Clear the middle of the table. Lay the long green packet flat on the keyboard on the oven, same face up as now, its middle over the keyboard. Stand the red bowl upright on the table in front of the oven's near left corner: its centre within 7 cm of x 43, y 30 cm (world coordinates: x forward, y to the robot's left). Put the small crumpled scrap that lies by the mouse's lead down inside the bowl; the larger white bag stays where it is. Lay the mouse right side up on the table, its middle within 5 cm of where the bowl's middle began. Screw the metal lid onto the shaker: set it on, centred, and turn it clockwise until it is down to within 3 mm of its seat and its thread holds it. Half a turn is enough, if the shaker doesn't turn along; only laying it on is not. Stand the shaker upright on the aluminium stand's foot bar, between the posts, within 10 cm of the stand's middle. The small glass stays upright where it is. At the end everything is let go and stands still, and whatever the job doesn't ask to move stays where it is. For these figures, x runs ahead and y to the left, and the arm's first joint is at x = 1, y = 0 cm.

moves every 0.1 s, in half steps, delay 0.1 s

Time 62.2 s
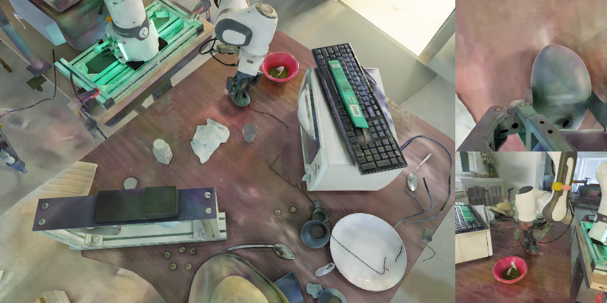C563 R505738429480597488584523549061e472573459

R525516497502502495514
R525516497503502496507
R523516498503502496500
R523518498503502496500
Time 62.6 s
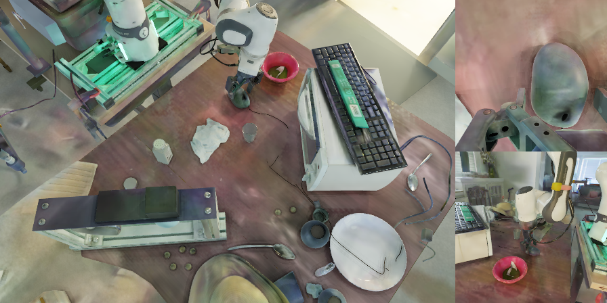C563 R506738429480597488584523549075e472573459

R521518499
R520518499
R520518499
R519518498
R519518498
R519518498
R519518498
R519518498
R519516498
R514514498
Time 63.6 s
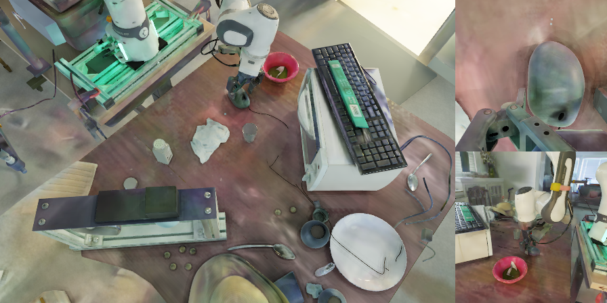C563 R507739430481598489585522548075e472574458

R508508498
R505504497
R504500498
hold
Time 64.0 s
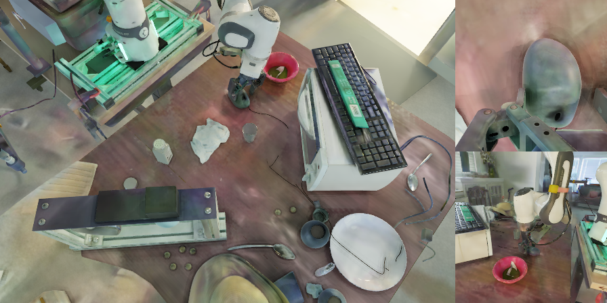C563 R508740429481598489585522548075e474575458

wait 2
R503474501
R503448501
R489408490501496497487
R469372477502494499487
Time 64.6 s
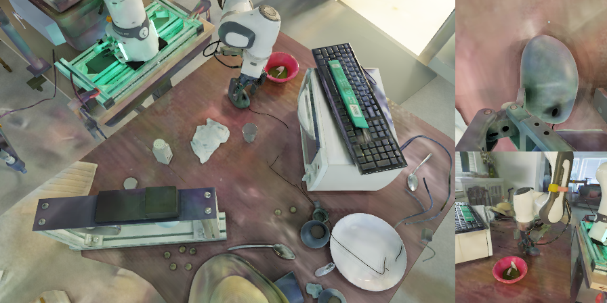C563 R510739429482598489585521549073e472573458

R421376445504486498491
R380392420505478497500
R351418405507474497500
R338436398506472495500
